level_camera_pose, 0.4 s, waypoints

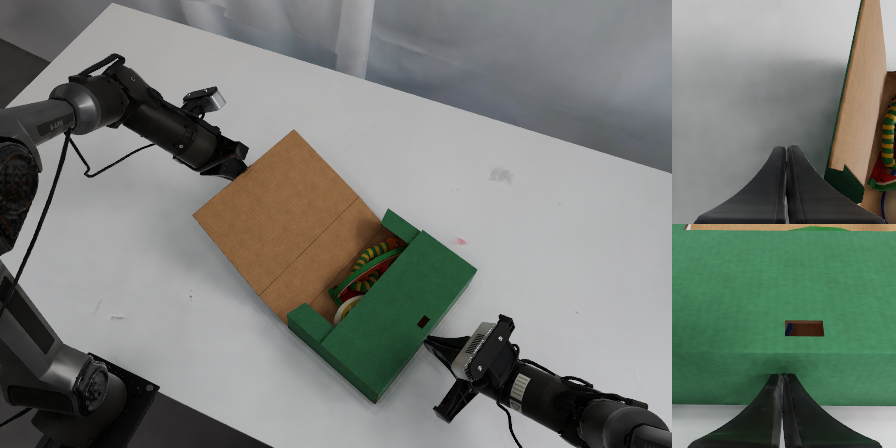R 139 684 190, -64 55 53, 65 2 76, 0. L -149 636 451, 60 80 0, 74 -55 -37, 0. Camera 732, 0 87 49, 100 0 0
R535671297436555553565502576000 L463659363560580500574445463000

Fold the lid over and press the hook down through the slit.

R535670299436554555565500576000 L473646353561579500574443464000
